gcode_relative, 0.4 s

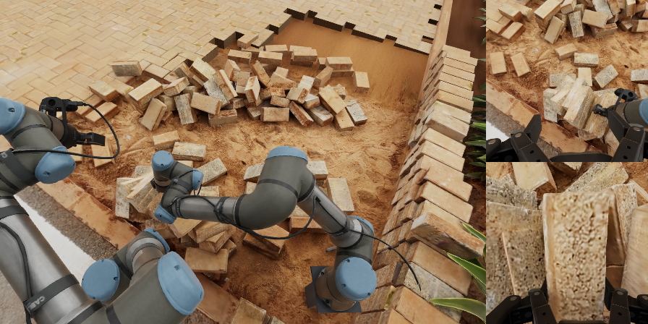R 385 303 312, 3 16 -99, -50 -85 -15, 62. L 375 455 716, 49 -1 -87, 1 -100 2, 88. Camera -140 -28 1360, 57 -2 -82, -1 -100 1

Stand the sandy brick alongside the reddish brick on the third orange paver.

T1 G91 G1 X0.8 Y-11.3 Z50.6 A-0.1 B0.0 C0.2 S24.4
